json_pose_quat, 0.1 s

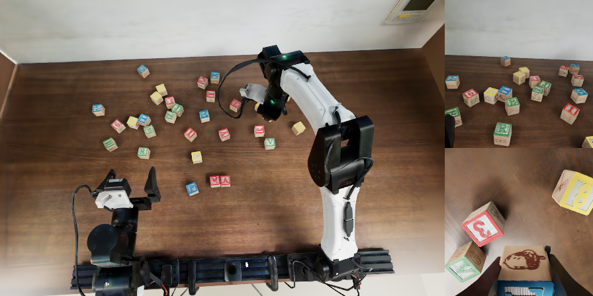R 455 -138 80, 2 1 -100, 88 -48 1, 30. L 245 248 185, 99 0 -11, 1 -100 7, 102. Camera 70 25 794, 36 -1 -93, -4 -100 0
{"right": {"position": [0.455, -0.138, 0.080], "rotation": [0.001, 0.860, 0.510, 0.010], "gripper": 0.030}, "left": {"position": [0.245, 0.248, 0.185], "rotation": [0.023, 0.743, 0.028, 0.668], "gripper": 0.102}}

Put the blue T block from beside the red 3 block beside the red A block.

{"right": {"position": [0.396, -0.106, 0.091], "rotation": [0.001, 0.817, 0.576, 0.011], "gripper": 0.018}}
